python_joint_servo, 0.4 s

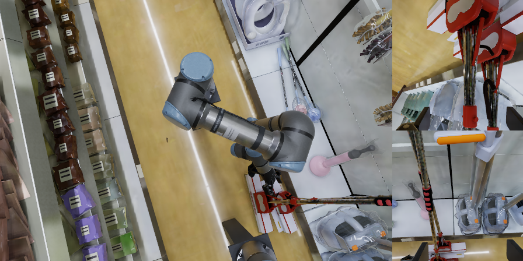R joints -73 -54 -112 -78 81 16, 373 -426 1067, 46 -2 -89, -2 -100 1, 88. L joints -130 -187 -100 70 66 171, 273 -187 329, 29 -78 -56, 76 55 -36, 88. Camera -118 2 1645, 6 18 -98, 95 -30 0
right.servo_j([-1.271, -0.938, -1.961, -1.357, 1.422, 0.275])
right.gripper.move(0.088)
left.servo_j([-2.270, -3.264, -1.747, 1.213, 1.154, 2.983])
left.gripper.move(0.088)

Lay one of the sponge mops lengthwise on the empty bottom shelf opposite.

left.servo_j([-2.333, -3.361, -1.457, 1.032, 1.223, 2.938])
